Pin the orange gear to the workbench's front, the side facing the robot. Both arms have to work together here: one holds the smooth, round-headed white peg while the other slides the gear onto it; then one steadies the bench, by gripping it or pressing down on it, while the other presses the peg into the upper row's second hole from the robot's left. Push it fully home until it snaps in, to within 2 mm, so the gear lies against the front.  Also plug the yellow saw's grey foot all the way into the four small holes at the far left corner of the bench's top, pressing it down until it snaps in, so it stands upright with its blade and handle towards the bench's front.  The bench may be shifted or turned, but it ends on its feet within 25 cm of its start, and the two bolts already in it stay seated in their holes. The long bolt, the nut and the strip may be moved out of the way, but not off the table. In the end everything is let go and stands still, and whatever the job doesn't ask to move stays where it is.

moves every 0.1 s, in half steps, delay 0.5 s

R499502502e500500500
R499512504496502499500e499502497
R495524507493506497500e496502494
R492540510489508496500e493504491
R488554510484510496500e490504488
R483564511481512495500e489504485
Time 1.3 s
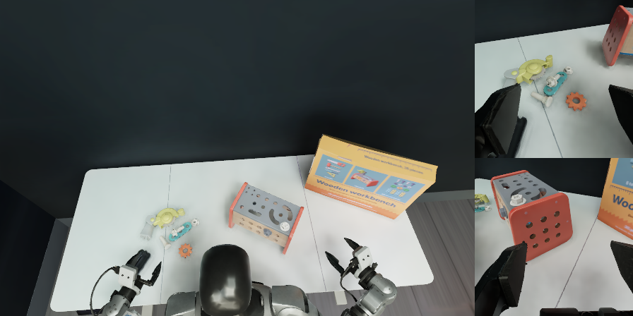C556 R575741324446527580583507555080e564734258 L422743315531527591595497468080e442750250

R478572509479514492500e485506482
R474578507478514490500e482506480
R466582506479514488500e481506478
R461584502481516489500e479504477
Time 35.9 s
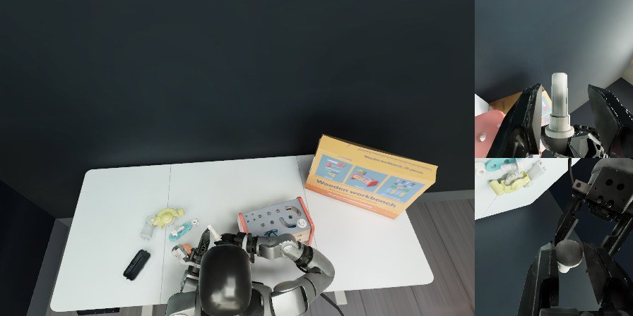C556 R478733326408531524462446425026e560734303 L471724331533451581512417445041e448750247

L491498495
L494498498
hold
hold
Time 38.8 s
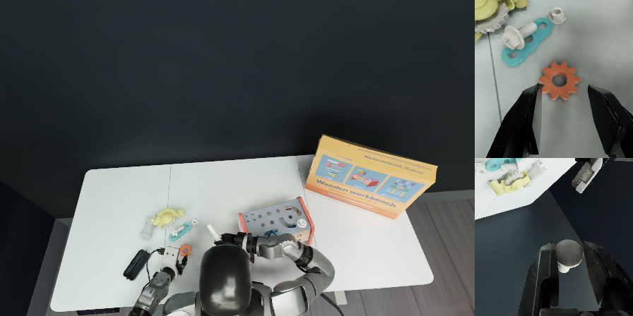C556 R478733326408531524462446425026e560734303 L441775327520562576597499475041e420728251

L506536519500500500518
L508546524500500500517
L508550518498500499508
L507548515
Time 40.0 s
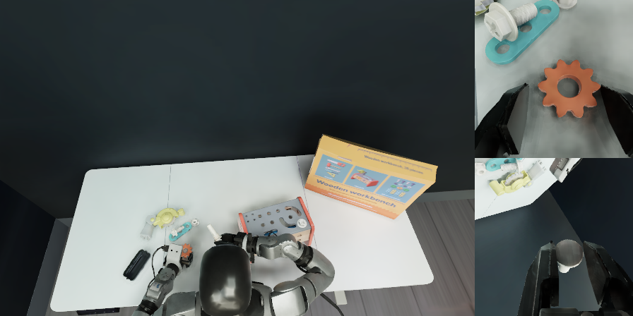C556 R478733326408531524462446425026e560734303 L441786333518562576597499477065e422738257

L502500501500502500460
L500500500500500500460
L500500500500500500460
hold
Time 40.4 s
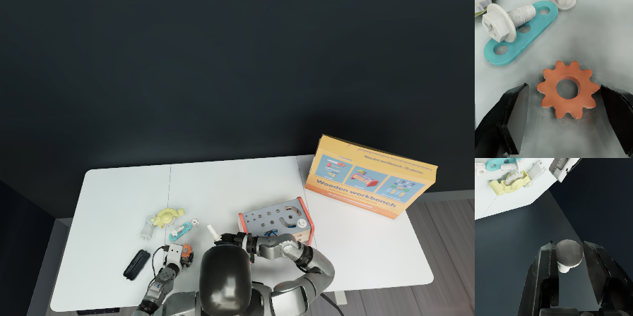C556 R478733326408531524462446425026e560734303 L442786333519562576597500477053e422738257

hold
L497466490
L496432483
L504412491496510488490
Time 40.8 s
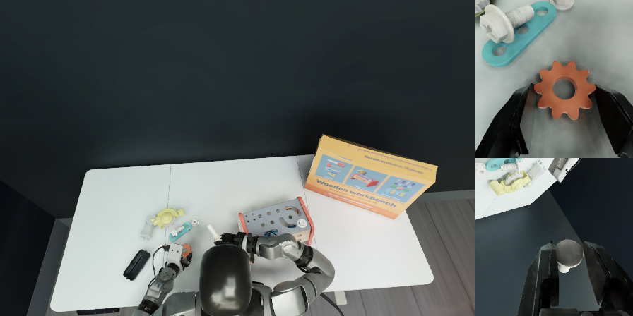C556 R478733326408531524462446425026e560734303 L442786333519562576597499476053e421736257

L511414506494516476490
L511426515490522469490
L513436518490524464490
L510444519487526465490
L508442524488524463490
L509442521487524465490
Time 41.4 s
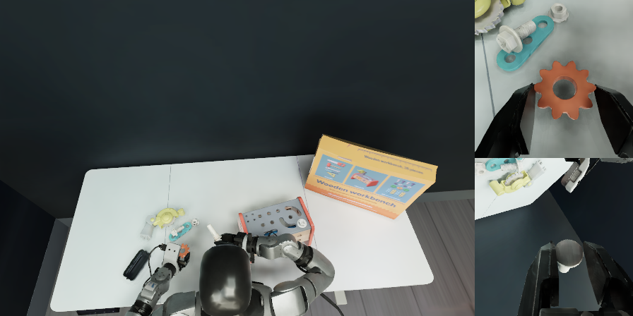C556 R478733326408531524462446425026e560734303 L442777331523564574596498472053e419730256

L513442518487524465490
L518440513485524465490
L521440512484524464490
L524436509484524464490
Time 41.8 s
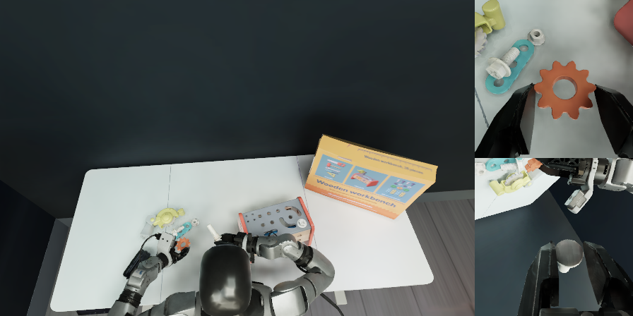C556 R478733326408531524462446425026e560734303 L444766334546562563588478457053e414723262

L528436506484524464490
L533436502483524466490
L535432503483524466490
L540430500481526465490
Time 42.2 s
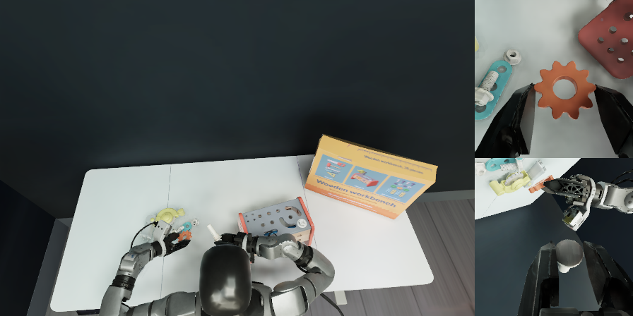C556 R478733326408531524462446425026e560734303 L448755337570554547571457444053e412718272

L541430498480526467490
L541432498482526470490
L543426499482524468490
L542424501484524468490
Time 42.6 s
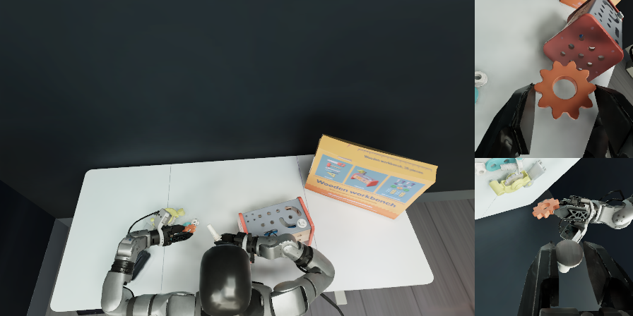C556 R478733326408531524462446425026e560734303 L454744339584543532553442438053e412717281

L544422502484524468490
L525446503491516479490
L509472504495506490490
L497490503
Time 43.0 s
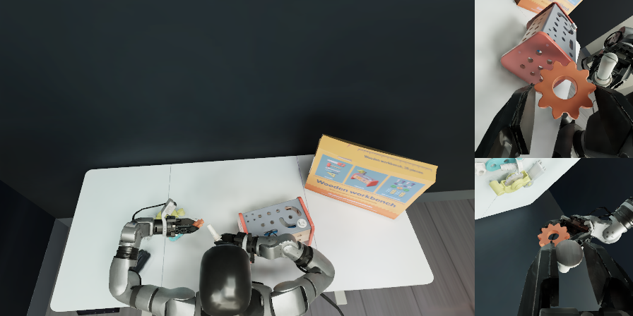C556 R478733326408531524462446425026e560734303 L464730339596525510526426437053e416717293

L499486502
L499486502
L499486502
L499486502
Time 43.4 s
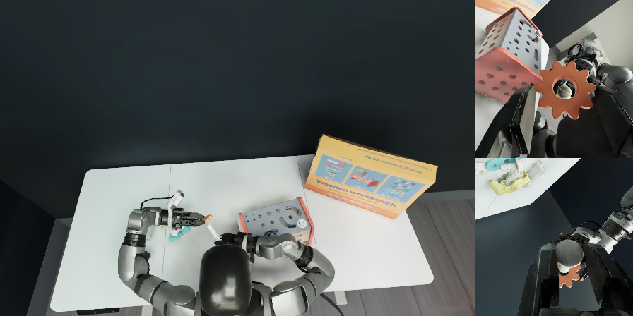C556 R478733326408531524462446425026e560734303 L469721338599513497509420441053e419717300

L499488502
L502490501
L502494501
hold
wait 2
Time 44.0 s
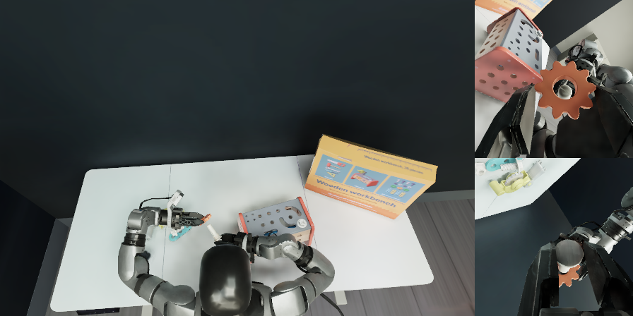C556 R478733326408531524462446425026e560734303 L469721339599513498509420441053e419717300

hold
L504506495
L509512488
L518522475
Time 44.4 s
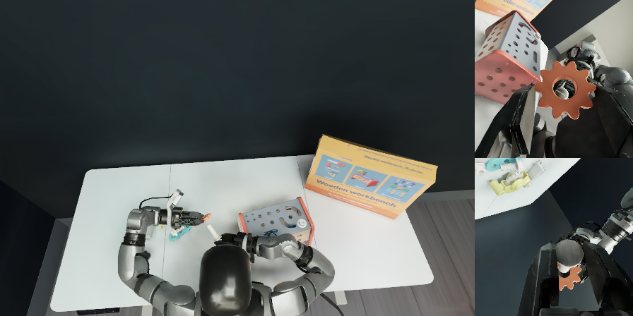C556 R478733326408531524462446425026e560734303 L469720339599512498508420441053e419717300

L525528469
L520516475
L519510477
L518514479e491506479
L517518477e491510478
L513512483
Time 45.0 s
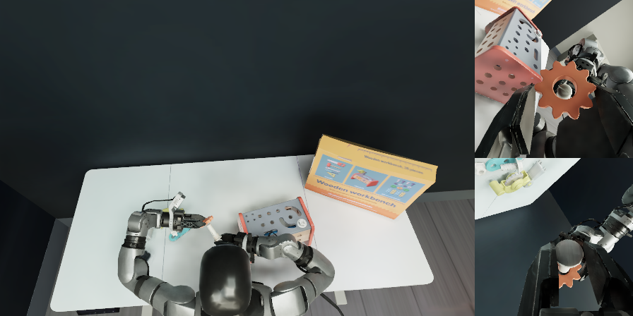C556 R478733326408531524462446425026e560734303 L471723337599512498509420441053e418719298

L512514485
L511510487
L509512486
L508508490
